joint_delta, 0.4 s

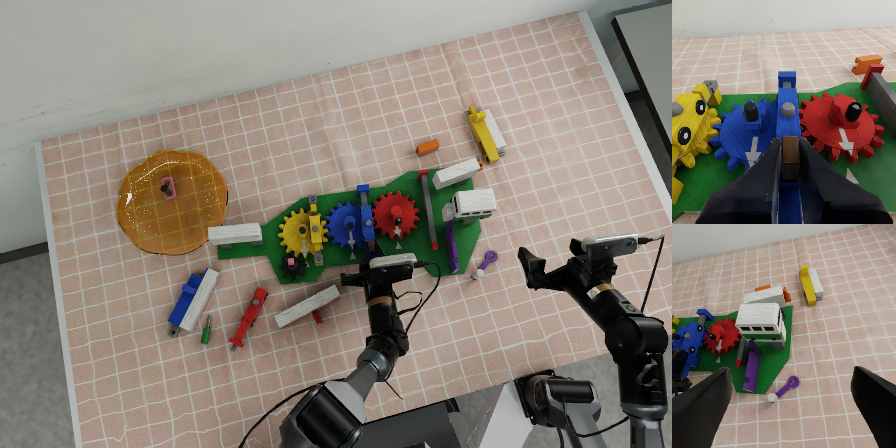R joints -17 49 -45 19 46 -16, 253 -318 258, 73 2 -69, -9 -99 -13, 92. L joints -58 123 -65 -69 -48 33, 379 -43 67, 90 -16 -41, -17 -98 0, 12. Camera 167 97 1180, 25 -7 -97, -27 -96 0

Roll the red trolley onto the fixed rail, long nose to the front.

R500500500500500500499 L497499504499497497517
